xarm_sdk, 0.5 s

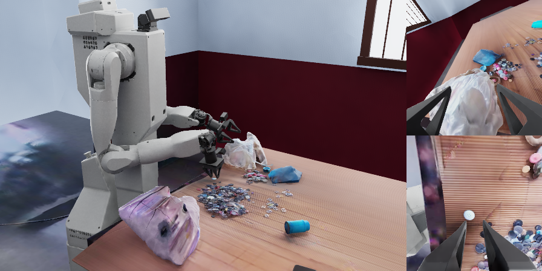R 402 45 18, 11 22 -97, 97 -25 5, 34. L 447 244 160, 94 -1 -35, -13 -94 -31, 89. Camera 966 -1655 880, -32 88 -34, 94 34 0
right.set_servo_cartesian([402.4, 44.9, 18.3, 176.8, -14.2, 76.1])
right.set_gripper_position(316)
left.set_servo_cartesian([447.1, 244.4, 159.8, -137.7, -62.2, -46.7])
left.set_gripper_position(842)

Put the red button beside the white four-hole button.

right.set_servo_cartesian([389.4, 11.3, 55.6, 179.7, -13.2, 106.9])
right.set_gripper_position(363)
